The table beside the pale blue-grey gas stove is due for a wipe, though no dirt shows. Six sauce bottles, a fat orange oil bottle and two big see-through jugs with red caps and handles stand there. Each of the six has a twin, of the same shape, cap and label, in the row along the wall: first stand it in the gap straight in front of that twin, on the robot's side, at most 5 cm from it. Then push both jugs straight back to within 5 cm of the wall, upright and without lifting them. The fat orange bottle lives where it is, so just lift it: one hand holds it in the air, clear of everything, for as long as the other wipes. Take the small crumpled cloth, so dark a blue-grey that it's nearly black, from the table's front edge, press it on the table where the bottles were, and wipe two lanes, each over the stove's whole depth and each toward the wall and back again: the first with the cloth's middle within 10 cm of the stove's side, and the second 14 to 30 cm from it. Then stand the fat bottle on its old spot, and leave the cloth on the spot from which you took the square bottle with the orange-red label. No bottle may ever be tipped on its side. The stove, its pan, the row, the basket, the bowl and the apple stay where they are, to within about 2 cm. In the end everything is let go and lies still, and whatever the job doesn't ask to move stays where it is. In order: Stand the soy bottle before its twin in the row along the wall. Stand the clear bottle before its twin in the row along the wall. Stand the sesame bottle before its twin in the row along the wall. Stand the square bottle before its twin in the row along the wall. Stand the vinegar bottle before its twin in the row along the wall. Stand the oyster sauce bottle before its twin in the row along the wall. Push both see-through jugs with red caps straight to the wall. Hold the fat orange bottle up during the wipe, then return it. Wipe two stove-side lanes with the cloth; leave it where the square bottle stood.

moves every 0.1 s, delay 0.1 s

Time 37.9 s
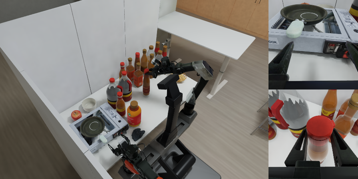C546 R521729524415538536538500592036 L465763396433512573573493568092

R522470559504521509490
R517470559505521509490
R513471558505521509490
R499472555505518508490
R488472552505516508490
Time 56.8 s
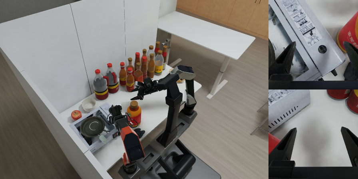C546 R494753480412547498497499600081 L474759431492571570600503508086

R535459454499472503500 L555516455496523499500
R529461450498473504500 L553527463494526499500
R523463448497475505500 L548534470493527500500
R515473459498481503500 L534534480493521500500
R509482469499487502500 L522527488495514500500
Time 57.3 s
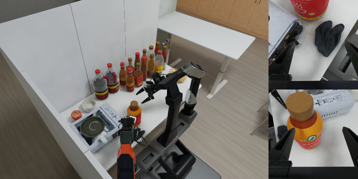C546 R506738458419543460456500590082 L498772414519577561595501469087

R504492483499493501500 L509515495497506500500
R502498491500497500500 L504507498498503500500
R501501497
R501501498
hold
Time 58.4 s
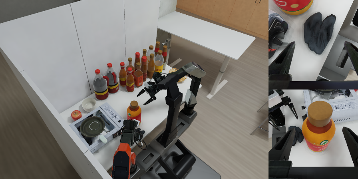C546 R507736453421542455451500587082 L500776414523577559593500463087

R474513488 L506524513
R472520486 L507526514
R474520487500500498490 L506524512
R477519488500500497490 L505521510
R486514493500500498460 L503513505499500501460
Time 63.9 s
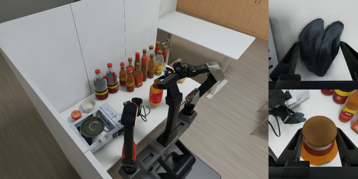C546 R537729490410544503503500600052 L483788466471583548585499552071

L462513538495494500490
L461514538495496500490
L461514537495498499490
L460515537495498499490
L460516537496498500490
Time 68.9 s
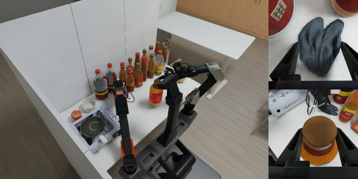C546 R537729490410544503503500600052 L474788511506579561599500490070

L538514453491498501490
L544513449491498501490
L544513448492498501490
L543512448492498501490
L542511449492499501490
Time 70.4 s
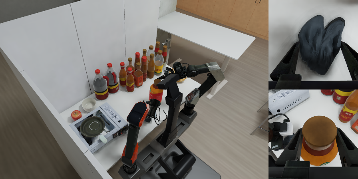C546 R537729490410544503503500600052 L524789458495586550600500509070

L500507492496501501490
L500507493496501501490
L500507493496501501490
L500507493497501501490
L500506494497501501490
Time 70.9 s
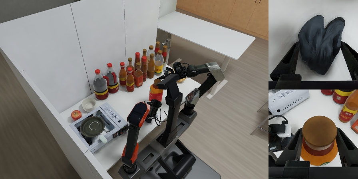C546 R537729490410544503503500600052 L524789458495587550600500509070

L500506494497501501490
L498493499498500501490
L497480504500500500490
L488473515
L480469527504501498490
L466474544506501498490
L457482552505502498490
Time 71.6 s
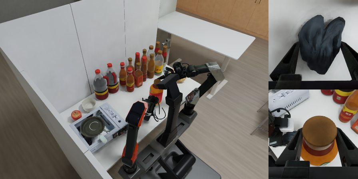C546 R537729490410544503503500600052 L518782463497588547600502503070

R494504495500497500490 L449489555504501498490
R488507489500493500490 L447495555503502499490
R476511480500488499490 L446494554504503500490
R469514474500484498490 L445493554504504500490
R462515470500481498490 L446491551504504499490
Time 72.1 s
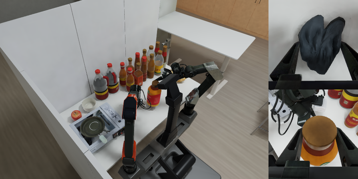C546 R530730484410542490489500599052 L495780486503588548600501492070

R460514469499479498490 L447490548504503499490
R458511469500480498490 L458489537504502500490
R458510470500481497490 L468489528504501501490
R459509468501484497490 L483491516504500501490
R462510463499486497490 L492491510504500501490
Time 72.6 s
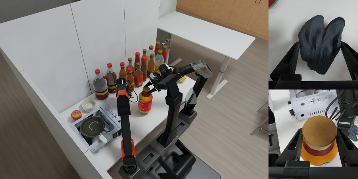C546 R512732470418542462458499591052 L478779500507588548599500487070

R466511457500489497490 L496492506503500501490
R469511455500490497490 L496492505503499501490
R473513456500492498490 L496492505503499500490
R476515459499494498490 L497493504503499500490
R484521470500496498490 L497495504
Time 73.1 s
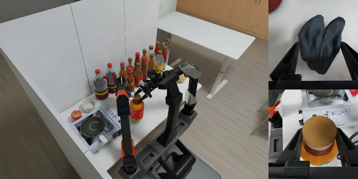C546 R498735452423543452447500585052 L478778501507587549599500487070

R491523478500497498490 L499497502
R497521489 L499498501
R501518494
R503509497
R504508498
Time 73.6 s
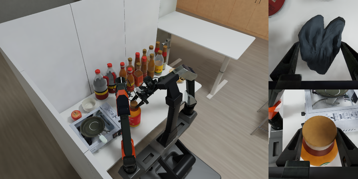C546 R494741447424541450445500584052 L478778501507587550599500487070

R505508498501499497523
R505508499501499497523
R505509499501499497519
R509523499502499492500
R507523499502499492500
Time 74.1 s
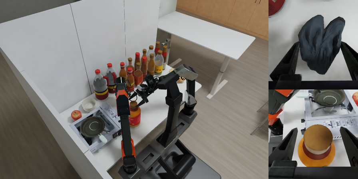C546 R494737447422538449445498583073 L478778501507587550599500487070

R504516499501499495500
R501509499
R500507500
R500504500
hold
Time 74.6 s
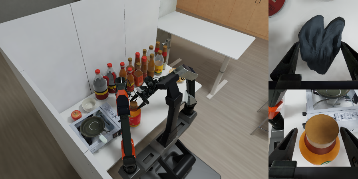C546 R495741447424541449444500583073 L478778501507587550599500487070

hold
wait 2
R507496505
R514492510
R528485521500503500500
R538477530500505501500
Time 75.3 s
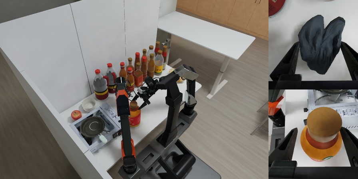C546 R500742449426544449444501583073 L478778501506587550599500487070

R548476538500509502500
R553476542500512503500
R557478544500517503509 L511501501500495500490
R558478544500519504509 L522501501500490500490
R560479542500520505511 L546500499500483501490
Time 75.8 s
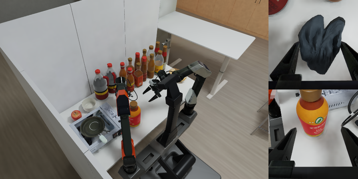C546 R522739467419548466462501593081 L479777502502586551600500497070

R561481541500521506507 L563501497500478501490
R557483537499520507500 L570503494500479500490
R554485534499518507500 L567506490499480500490
R541487526500513506500 L547517492499486501490
R531489519500510506500 L531528495498493501490
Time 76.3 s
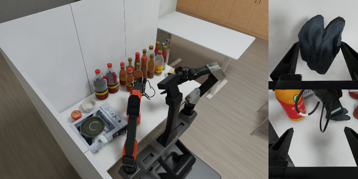C546 R545736483411545492491500600088 L506777499483585549594498535070

R517491511499506504500 L514531497498497501490
R509496504499502502500 L505529498
R503496502 L502518498499500500514
R501497501 L502509498499500500512
R501497501 L502504499499500500511
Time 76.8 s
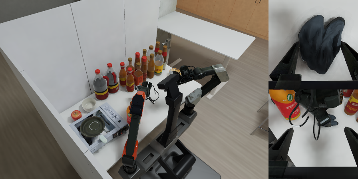C546 R549735486410543497496500600088 L509787498481586547592499538079

R501498501 L502503499
R501498501 L502503499
L501504499
L502504499
L501503499
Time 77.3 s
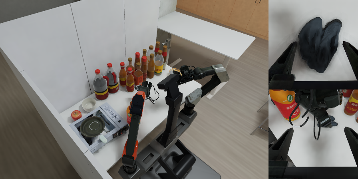C546 R549734486410543497497500600088 L509787499481586548592499538081

L501502499
hold
hold
L500489500
L500477499
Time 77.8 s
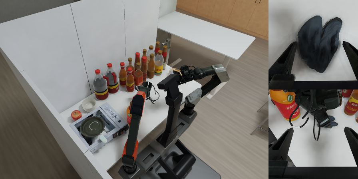C546 R549734486410543497497500600088 L509786498481587546592500538081

L501462494501500500507
L501453489502500500507
L501455487502500500505
L500462489
L500480494
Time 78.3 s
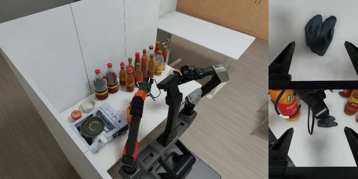C546 R549734486410543497497500600088 L509770493481587546592500538088

L500491498
L499498500
hold
hold
hold
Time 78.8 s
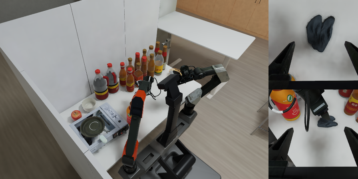C546 R549734486410543497497500600088 L510768492481586546592500538088

hold
hold
hold
hold
hold
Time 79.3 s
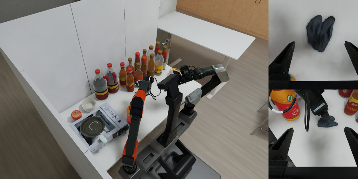C546 R549734486410543497497500600088 L509768492481586547592500538088

hold
hold
hold
hold
hold
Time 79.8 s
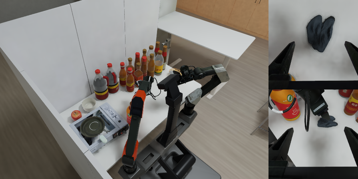C546 R549734486410543497497500600088 L509768492481586547592500538088

done
